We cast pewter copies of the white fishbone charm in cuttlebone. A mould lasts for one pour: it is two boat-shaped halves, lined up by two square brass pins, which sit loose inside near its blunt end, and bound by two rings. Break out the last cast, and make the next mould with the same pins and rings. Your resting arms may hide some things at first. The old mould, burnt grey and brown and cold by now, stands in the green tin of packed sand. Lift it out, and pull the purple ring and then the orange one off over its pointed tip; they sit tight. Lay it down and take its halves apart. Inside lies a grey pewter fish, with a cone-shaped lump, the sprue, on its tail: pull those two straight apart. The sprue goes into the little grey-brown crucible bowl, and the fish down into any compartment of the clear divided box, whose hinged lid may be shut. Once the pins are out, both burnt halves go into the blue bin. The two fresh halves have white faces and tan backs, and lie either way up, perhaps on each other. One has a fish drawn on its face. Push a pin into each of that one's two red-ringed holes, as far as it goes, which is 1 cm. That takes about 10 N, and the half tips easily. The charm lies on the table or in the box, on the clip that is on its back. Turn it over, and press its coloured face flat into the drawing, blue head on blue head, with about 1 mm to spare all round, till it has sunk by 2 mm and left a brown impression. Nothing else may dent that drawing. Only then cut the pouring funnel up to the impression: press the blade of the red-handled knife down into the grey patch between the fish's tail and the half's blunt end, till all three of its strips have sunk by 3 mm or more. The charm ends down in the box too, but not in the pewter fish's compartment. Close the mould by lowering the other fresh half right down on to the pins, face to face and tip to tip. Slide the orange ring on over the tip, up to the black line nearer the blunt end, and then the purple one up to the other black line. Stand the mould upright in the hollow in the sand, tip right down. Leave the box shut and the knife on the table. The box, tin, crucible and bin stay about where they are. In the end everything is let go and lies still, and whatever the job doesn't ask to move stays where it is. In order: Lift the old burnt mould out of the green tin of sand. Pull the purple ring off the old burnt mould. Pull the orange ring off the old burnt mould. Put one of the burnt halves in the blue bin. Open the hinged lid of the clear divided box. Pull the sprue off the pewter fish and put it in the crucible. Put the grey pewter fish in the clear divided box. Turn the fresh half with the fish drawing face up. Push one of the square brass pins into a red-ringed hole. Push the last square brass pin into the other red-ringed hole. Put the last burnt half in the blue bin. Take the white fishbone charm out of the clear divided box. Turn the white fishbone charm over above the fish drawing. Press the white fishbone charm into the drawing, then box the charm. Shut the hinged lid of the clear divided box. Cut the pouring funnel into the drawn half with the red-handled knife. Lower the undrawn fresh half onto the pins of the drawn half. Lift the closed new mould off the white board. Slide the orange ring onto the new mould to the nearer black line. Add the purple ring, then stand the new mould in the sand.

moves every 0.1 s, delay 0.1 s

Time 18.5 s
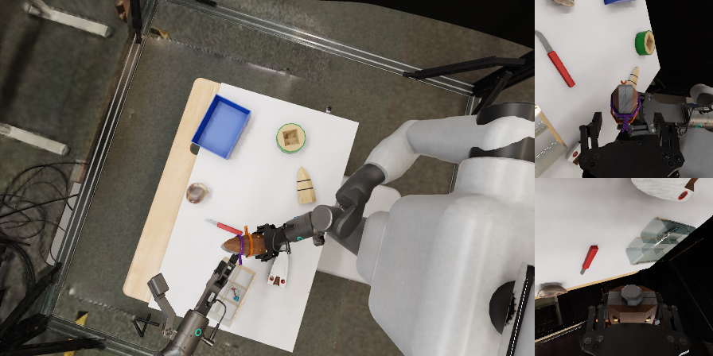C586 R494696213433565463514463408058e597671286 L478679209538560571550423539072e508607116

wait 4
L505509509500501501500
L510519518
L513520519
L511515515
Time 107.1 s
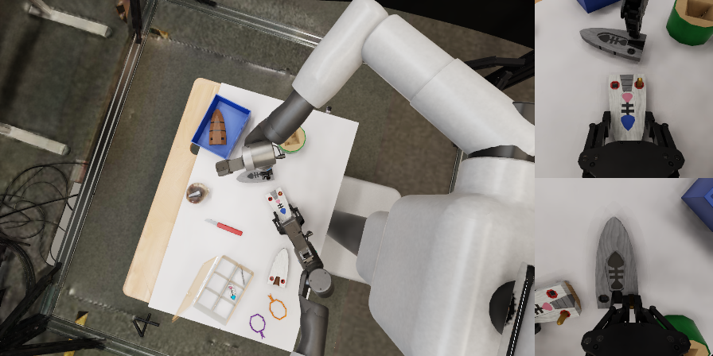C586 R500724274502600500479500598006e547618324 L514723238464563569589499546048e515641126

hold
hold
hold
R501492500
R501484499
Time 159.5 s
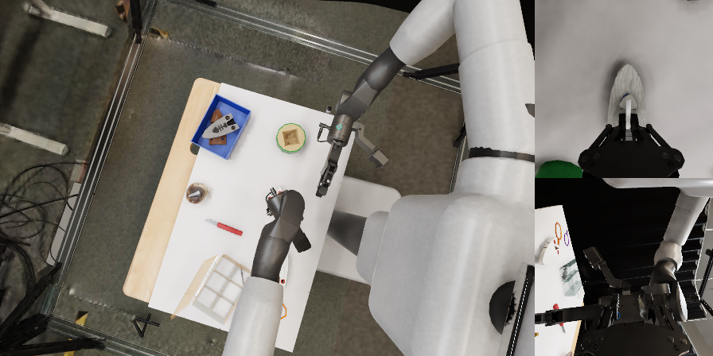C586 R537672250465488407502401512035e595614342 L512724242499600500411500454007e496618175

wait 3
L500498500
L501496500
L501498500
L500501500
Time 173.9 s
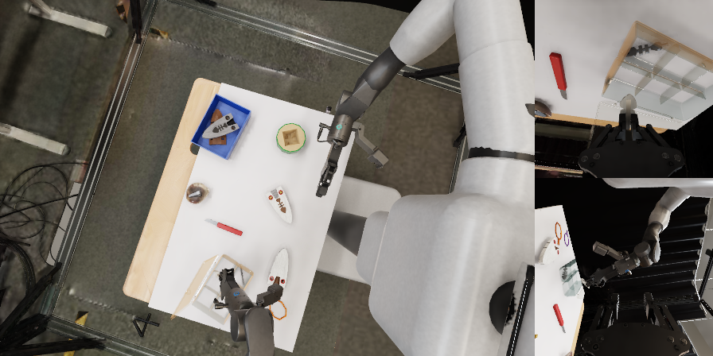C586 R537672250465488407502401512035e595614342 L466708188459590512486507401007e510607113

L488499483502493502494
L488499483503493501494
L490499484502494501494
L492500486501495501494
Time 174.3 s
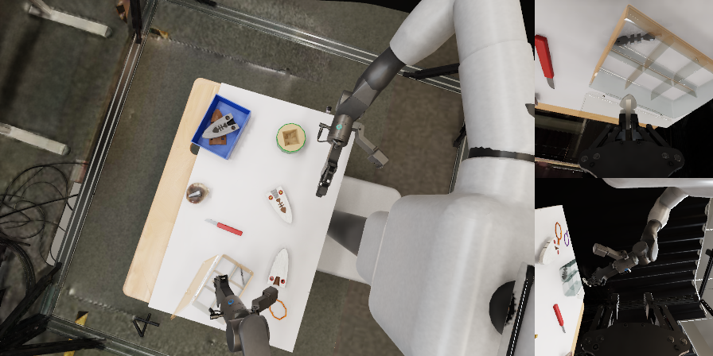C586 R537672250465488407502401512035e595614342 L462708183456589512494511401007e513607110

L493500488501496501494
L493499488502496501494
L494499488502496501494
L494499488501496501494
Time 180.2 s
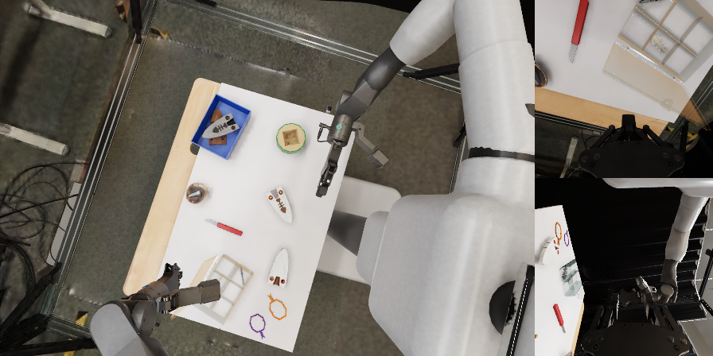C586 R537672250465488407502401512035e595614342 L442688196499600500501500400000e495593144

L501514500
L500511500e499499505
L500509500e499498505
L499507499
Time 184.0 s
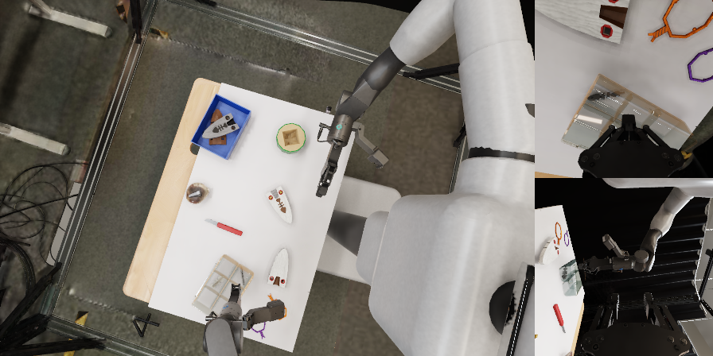C586 R537672250465488407502401512035e595614342 L480716174500600500499500400000e508602116

L502506495
L500503496
L499501496
L499501497
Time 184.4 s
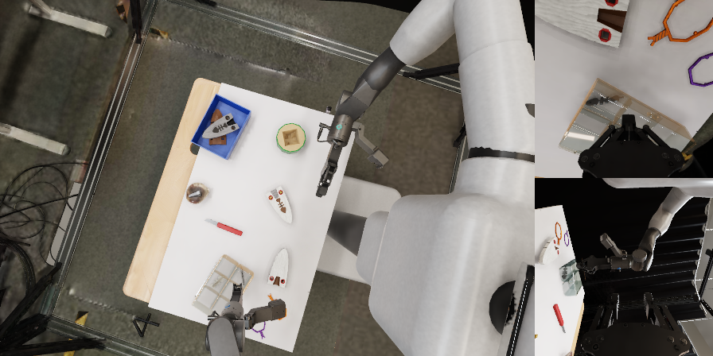C586 R537672250465488407502401512035e595614342 L480718174500600500500500400000e508603116

L499501497
L500501496
L500501496
L500501496
L500501496
L500503496
L499504495
L500500500500500500500
L500500500
L500499499
hold
L501476499
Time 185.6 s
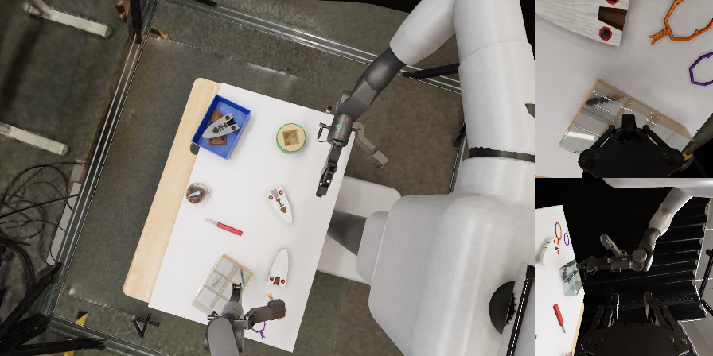C586 R537672250465488407502401512035e595614342 L480718174500600500500500400000e509602115

L501453500
L496463500
L496486499
L500499497
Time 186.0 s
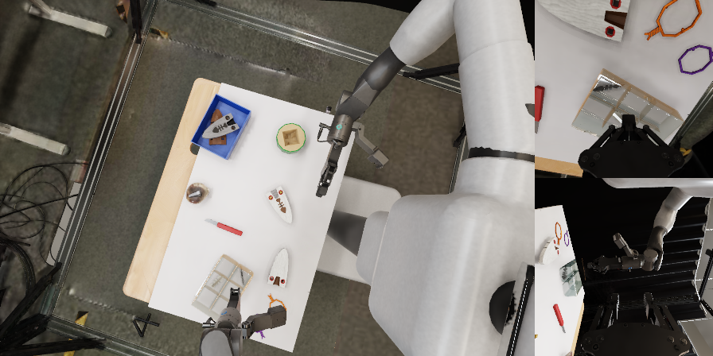C586 R537672250465488407502401512035e595614342 L480706174500600500499500400000e510599113

L500500497
L500500497
L500500497
L500500497
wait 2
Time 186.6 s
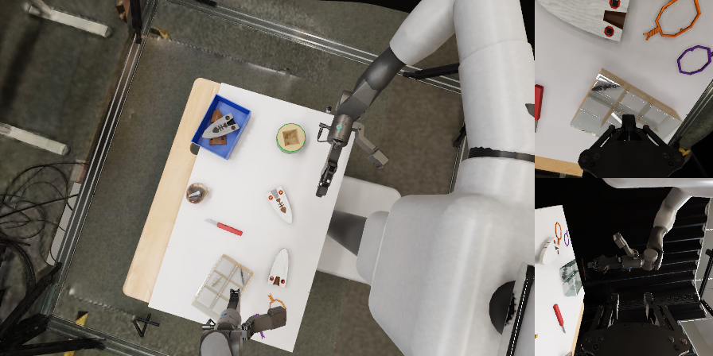C586 R537672250465488407502401512035e595614342 L480706174500600500500500400000e510599113

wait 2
L495500514499503502532
L490501528497506504532
L488502539496509505526
L488503540496509504508
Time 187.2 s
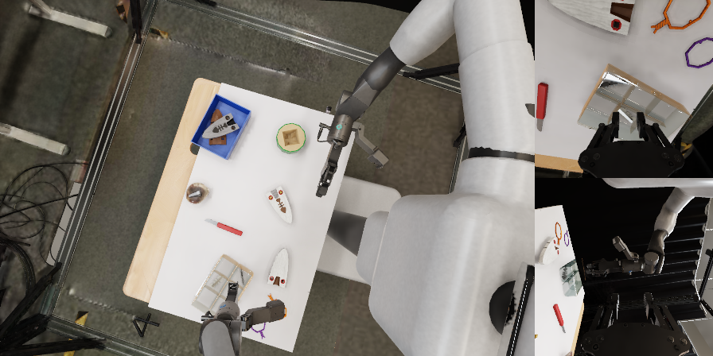C586 R537672250465488407502401512035e595614342 L477706181495600497494496400031e506599120

L488504539497508504500
L488504539498508504500
L488507538499509502500
L487509539500509501500
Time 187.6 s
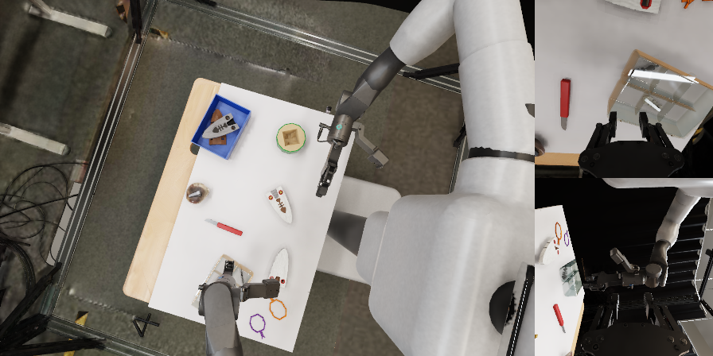C586 R537672250465488407502401512035e595614342 L472708195491599494484493402032e498601133

L488510538500508500500
L489511538501508499500
L489513538502508498500
L489512535503508498500
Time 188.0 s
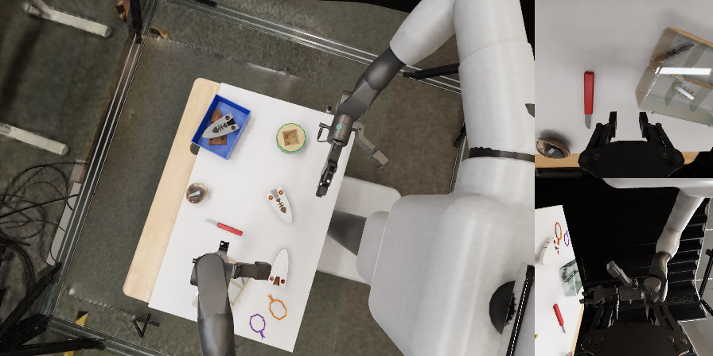C586 R537672250465488407502401512035e595614342 L467712208492600496474494404032e494604146

L493508525502505498500
L495506520501504499500
L496507521502505499500
L497506521502505499500
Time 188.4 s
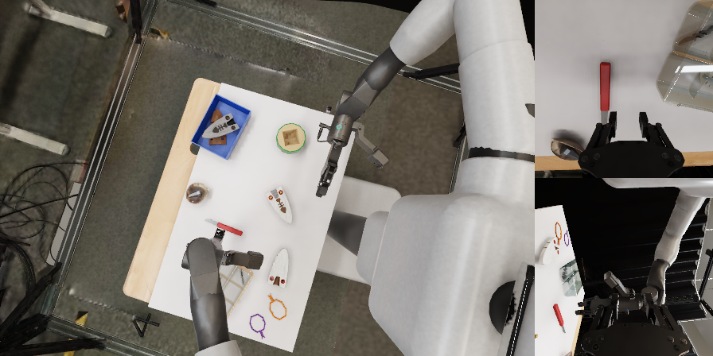C586 R537672250465488407502401512035e595614342 L464715215494600499469497405032e493607153

L497505517501503499500
L498504516501503499500
L499504514501503499500
L500503513
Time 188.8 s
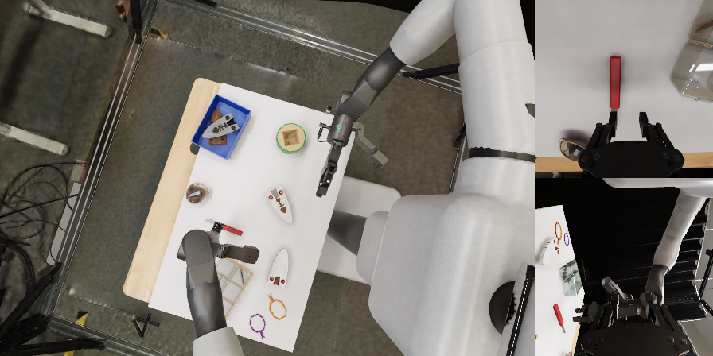C586 R537672250465488407502401512035e595614342 L462717220496600500465499406032e493609158

L500502513501503500500
L500502513501503499500
L500503512
L501502510
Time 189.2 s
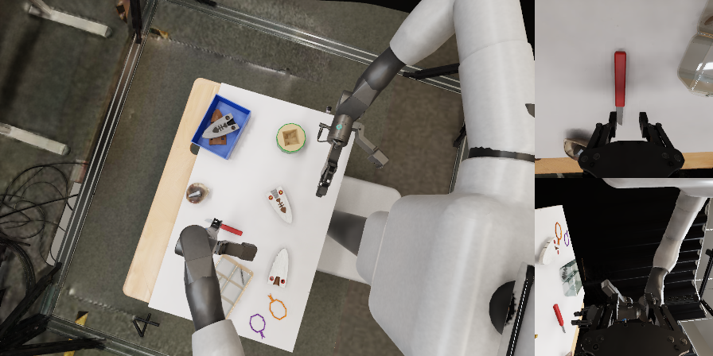C586 R537672250465488407502401512035e595614342 L461718222496600500464499407032e493610161

L503501508
L503500507
L503500507
L502499505
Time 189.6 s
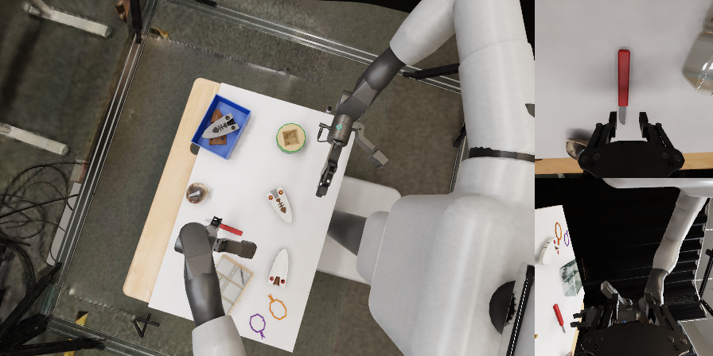C586 R537672250465488407502401512035e595614342 L461719223497600501463500407032e493611162

L501500502
hold
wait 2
L502508501500501500500
L503514501
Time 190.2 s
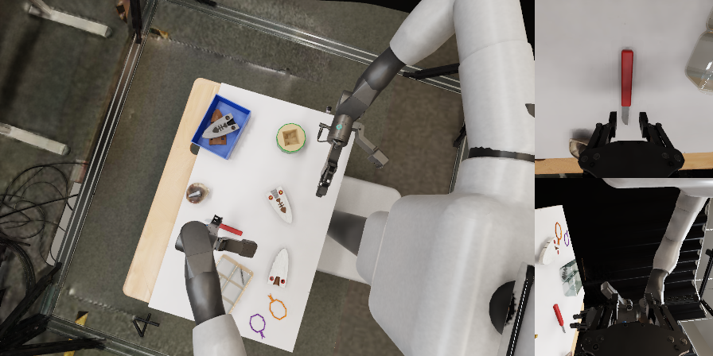C586 R537672250465488407502401512035e595614342 L461719224497600501462500407032e493612163

L505516499
L503514499500501500500
L501508499
L500507498
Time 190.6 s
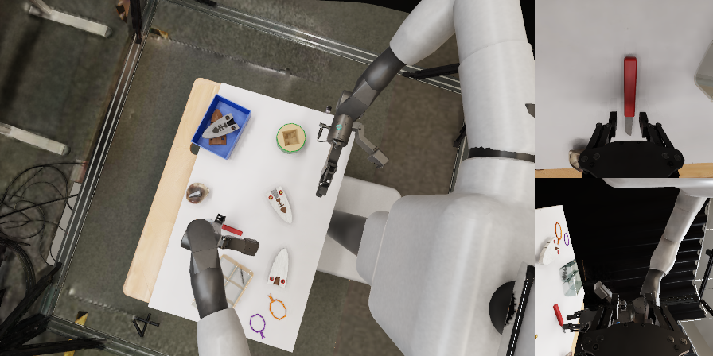C586 R537672250465488407502401512035e595614342 L463724225497600502461500408032e493614164

L500507499
L501508499
L500508499
L499508499
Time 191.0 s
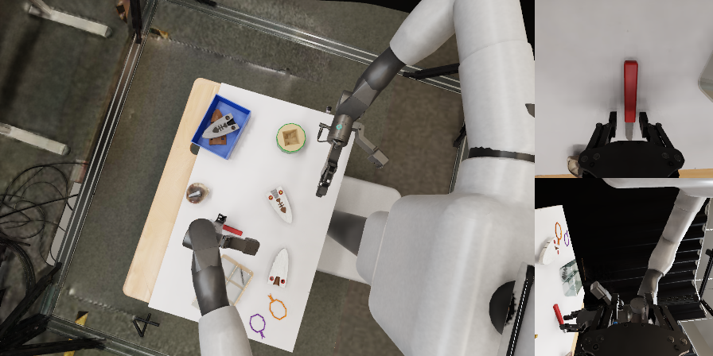C586 R537672250465488407502401512035e595614342 L463727225497600502461500408032e494616164

L500507499
L500504499500500500468
L499501499500500501468
L499500498500500501480
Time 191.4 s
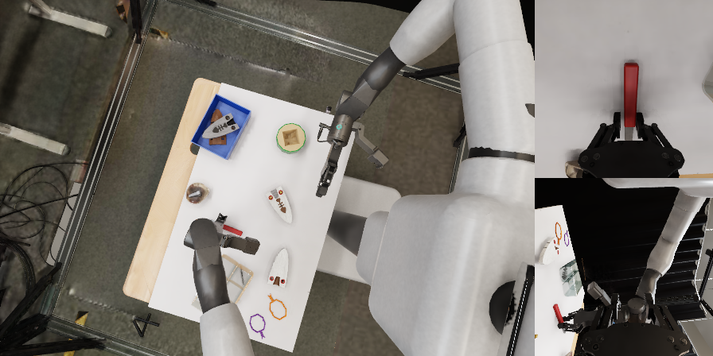C586 R537672250465488407502401512035e595614342 L463729225497600502461501408015e494617165

L500500498499500500486
L498500497499499500486
L498500498500499500486
hold
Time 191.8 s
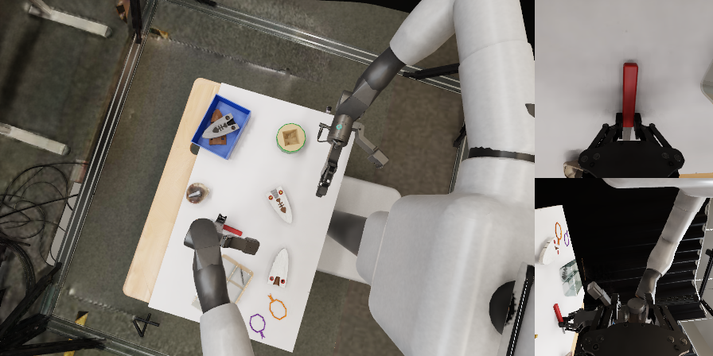C586 R537672250465488407502401512035e595614342 L463729224497600501461500408015e494617165

hold
hold
hold
L500484499
L500468499
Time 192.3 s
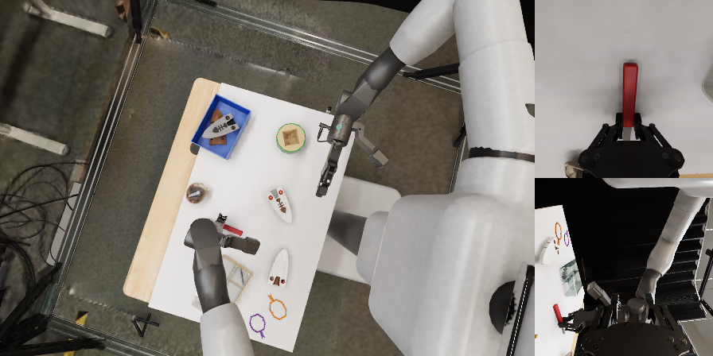C586 R537672250465488407502401512035e595614342 L464727225497600501461500408015e494615164

L500470504501492500490
L504481508503485499490
L509491510503482497490
L509495509503481497490
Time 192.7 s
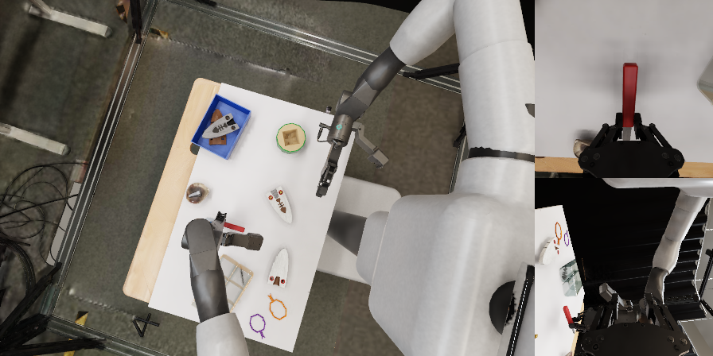C586 R537672250465488407502401512035e595614342 L466718228499600504478503403016e493612162

L509498510503481497490
L511499510503481497490
L510498510504480497490
L511498510504481496490
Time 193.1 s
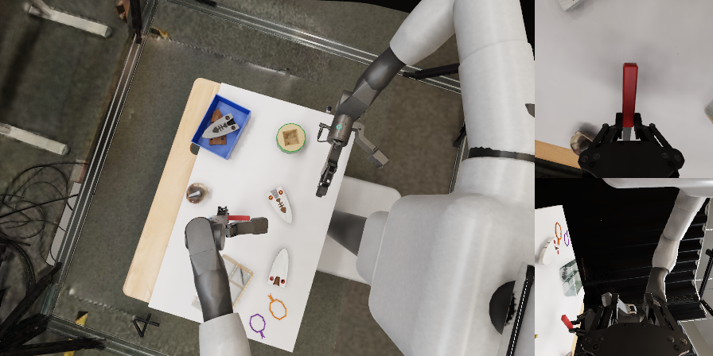C586 R537672250465488407502401512035e595614342 L470717233501600509506509401016e493614161

L510498509503481496490
L510498510503480497490
L510498510503480497490
L511498510503481497490
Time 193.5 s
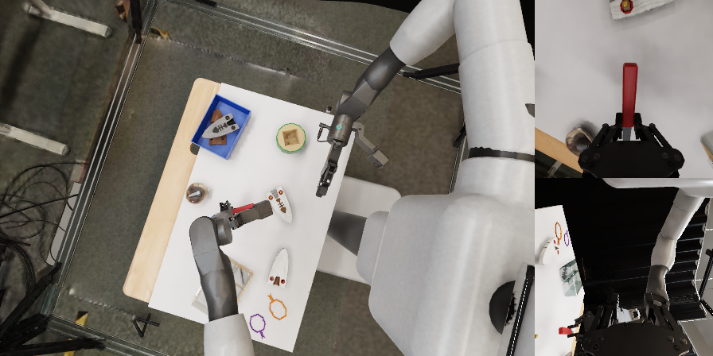C586 R537672250465488407502401512035e595614342 L474716237502599513530512405016e494616159

L510498510504481497490
L511498510504481496490
L510498510504481496490
L510498511504481497490
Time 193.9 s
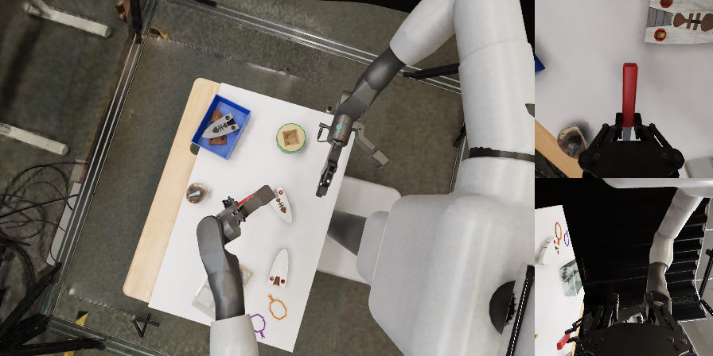C586 R537672250465488407502401512035e595614342 L479715243502598519558514420016e495620158

L510498510503480497490
L511498510503480497490
L511498511504481497490
L511498511504481496490
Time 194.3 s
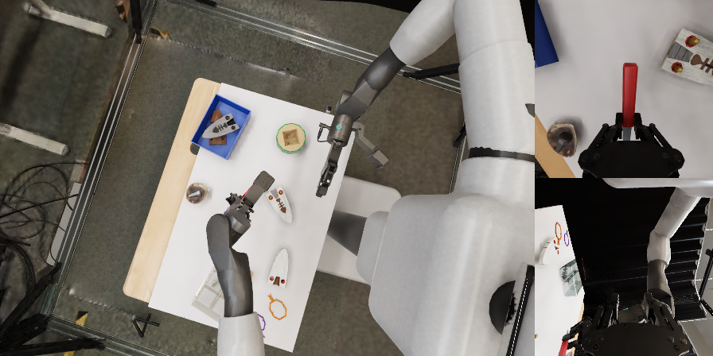C586 R537672250465488407502401512035e595614342 L483714248499597524579515441016e496625157

L510499510503481496490
L510499511503481497490
L513498513504481496490e512527499
L515497515505481496490e515530501
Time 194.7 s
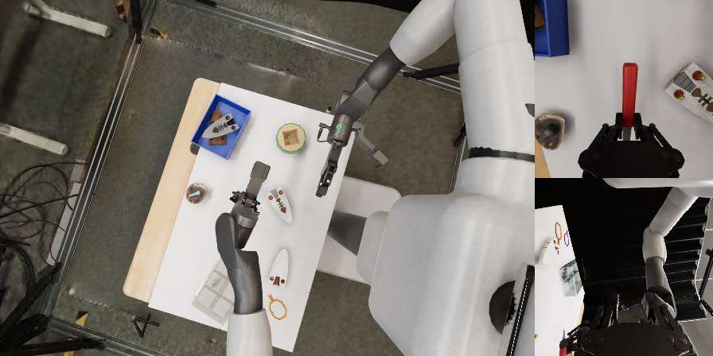C586 R537672250465488407502401512035e595614342 L486714251496596527592514463015e499631156

L516497517505481496490
L517497517504482496490
L517497517504482496490
L517497517505482496490
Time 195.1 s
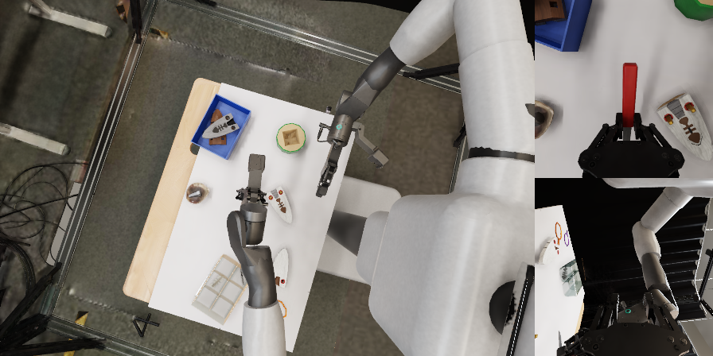C586 R537672250465488407502401512035e595614342 L491713256493595531599510494015e505642157

L512497515504482497490
L512497514503481497490
L514497515503481497490e514518512
L515496516504481497490
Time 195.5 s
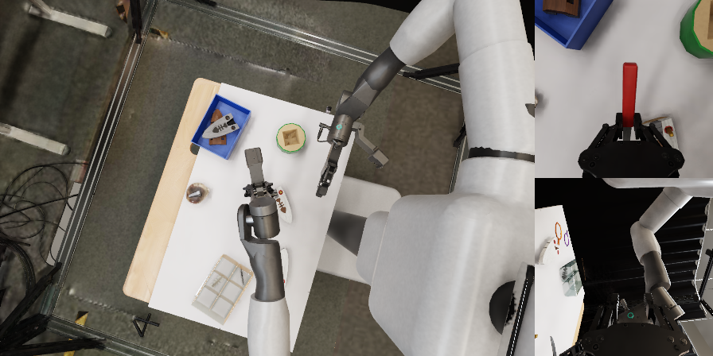C586 R537672250465488407502401512035e595614342 L494712260488594532598506519015e507645160

L515497517505481497490
L517498516505482496490e521521513
L513498512503490496490e503502508
L506503504501497499490
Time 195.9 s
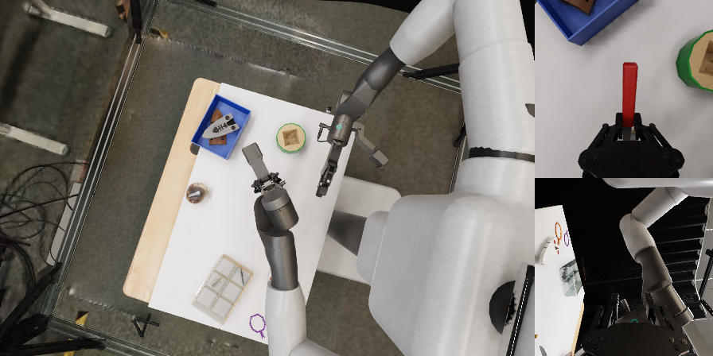C586 R537672250465488407502401512035e595614342 L500711265484593533590500544016e515654164

L502506501
L504509499e491491497
L503509497500499500490e487487496
L497508493
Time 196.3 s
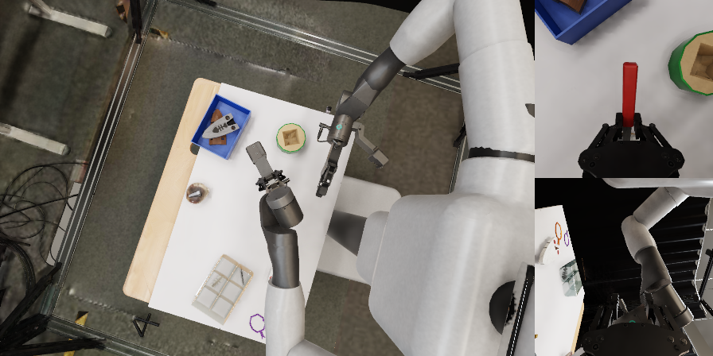C586 R537672250465488407502401512035e595614342 L502714266483592534589500545016e514653164

L498508494499498500490
L499508496
L499507496e491491497
L499504496e491490497
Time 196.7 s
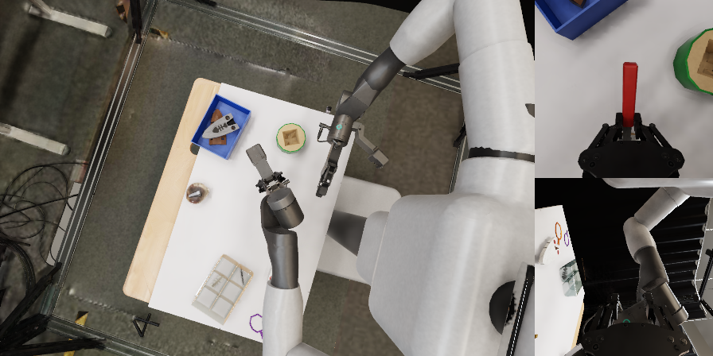C586 R537672250465488407502401512035e595614342 L503716266484593534589499546016e512651164

L495501496
L497501497
L498501498
L497501498
L497501498
L498501498
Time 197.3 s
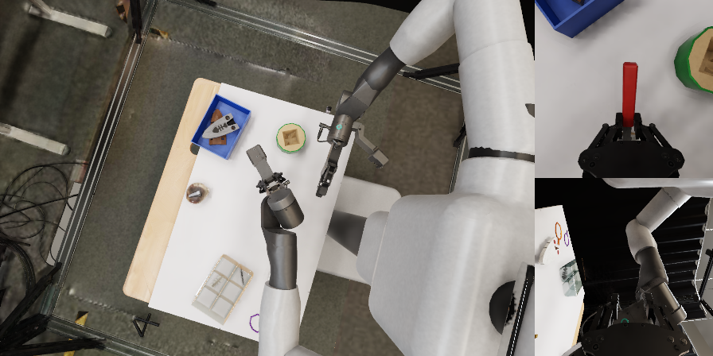C586 R537672250465488407502401512035e595614342 L502716265483593533589500546016e510649163

hold
hold
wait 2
L499504501
L498507501499500499490
